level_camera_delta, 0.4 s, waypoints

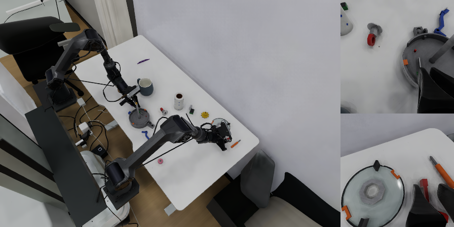R 312 1065 534, 72 64 27, 30 6 -95, 29. L -188 1032 720, 55 66 -51, -68 -1 -74, 9. Camera 1095, 0 84 55, 100 0 0

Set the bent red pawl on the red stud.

R501509500500501502500 L500500500
